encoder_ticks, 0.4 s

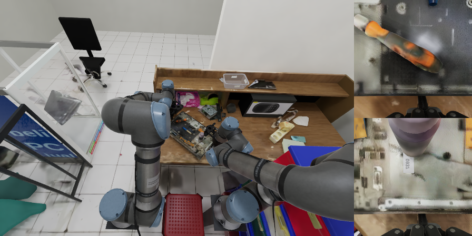R joints -63 -83 -145 -36 92 -22, 351 -228 35, 6 8 -100, 76 -65 -1, 0. L joints -96 -120 -95 -58 85 124, 597 48 35, -6 -8 -99, -76 65 0, 0. Camera -102 27 920, 62 -2 -78, 1 -100 3
1334,1099,394,1633,3098,1793,0,956,680,962,1394,3017,3463,0

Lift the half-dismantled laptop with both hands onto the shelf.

1333,1104,406,1624,3099,1786,0,956,687,963,1385,3012,3459,0
